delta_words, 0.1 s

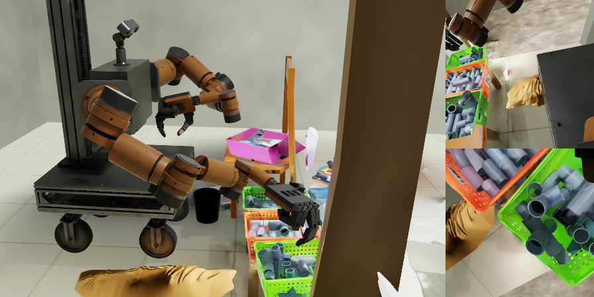R 260 782 1292, -6 100 4, -9 -5 99, 55, tips -94 -73 150, -107 -130 156, -83 -148 151, -37 -90 42, -19 -109 35. L -231 613 1893, 5 86 -51, -88 -21 -43, 59, tips -94 72 150, -110 134 156, -83 148 152, -36 90 43, -18 109 35. Camera 973, 0 34 94, 100 0 0

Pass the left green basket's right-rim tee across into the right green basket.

R up 13 away 1 tipaway 0 close 1t500500500i500499500m500499500r500500500l500500500 L tipaway 0 close 1t500500500i500500500m501499500r500500500l500500500
